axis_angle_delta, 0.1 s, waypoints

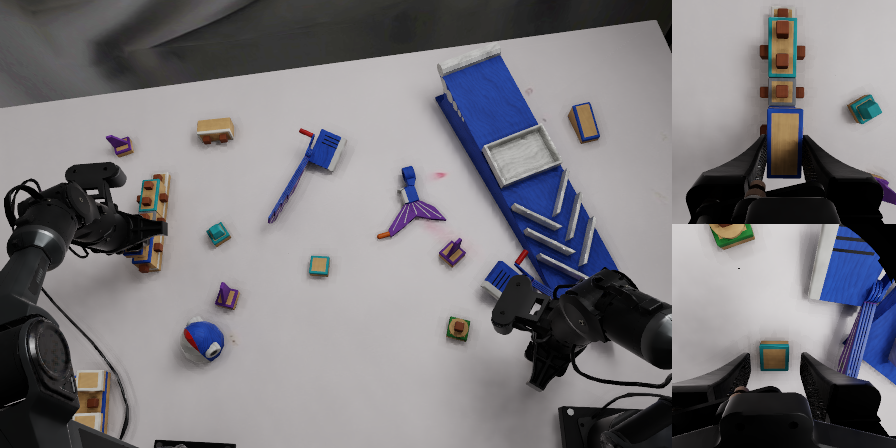R 139 -239 41, 0 1 -100, 79 -61 0, 48. L 362 378 88, 25 0 -97, -5 -100 -1, 31. Camera -4 -1 843, 42 6 -91, -8 -99 -10

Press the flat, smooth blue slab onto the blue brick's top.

right position: 0.0 0.0 0.0; rotation: -0.98 0.10 -0.19 0.9; gripper: 4.8
left position: -0.1 0.3 -0.6; rotation: 0.23 -0.84 0.49 0.4; gripper: 0.0
